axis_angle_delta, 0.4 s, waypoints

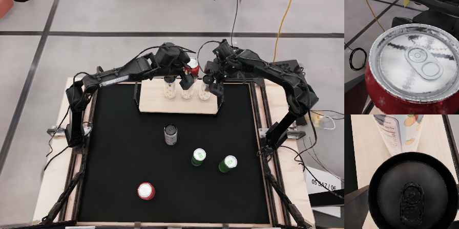R 255 -156 167, 6 49 -87, 98 -18 -3, 76. L 254 -69 277, 37 -77 -51, -90 -44 0, 78. Camera -291 3 1048, 40 1 -92, 1 -100 0

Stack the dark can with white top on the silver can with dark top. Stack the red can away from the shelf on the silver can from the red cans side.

right position: 0.0 0.0 0.2; rotation: 0.67 -0.74 -0.02 0.6; gripper: 7.9
left position: 0.0 0.1 0.3; rotation: -0.75 -0.47 0.46 1.2; gripper: 8.0
